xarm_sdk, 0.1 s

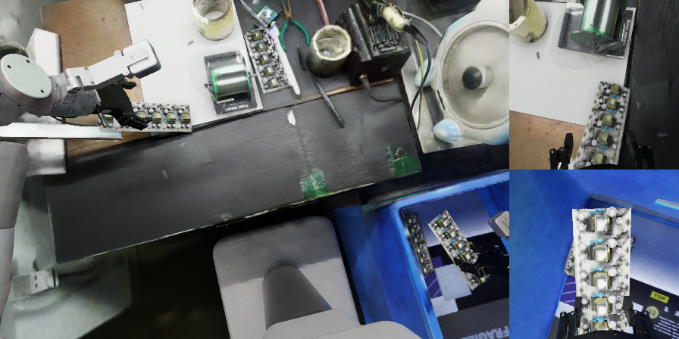R 37 -462 -83, 21 24 -95, 32 -93 -16, 52. L 545 211 150, 20 -35 -92, -97 -19 -14, 70. Camera 266 38 773, 14 -3 -99, -25 -97 0
right.set_servo_cartesian([37.1, -462.4, -83.2, -170.3, -15.9, 16.1])
right.set_gripper_position(636)
left.set_servo_cartesian([544.6, 211.4, 149.7, -171.6, -22.3, -82.2])
left.set_gripper_position(850)

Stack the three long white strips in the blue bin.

right.set_servo_cartesian([31.0, -460.8, -119.1, -171.5, -14.4, 13.4])
right.set_gripper_position(135)
left.set_servo_cartesian([545.6, 207.0, 144.9, -173.8, -18.9, -86.3])
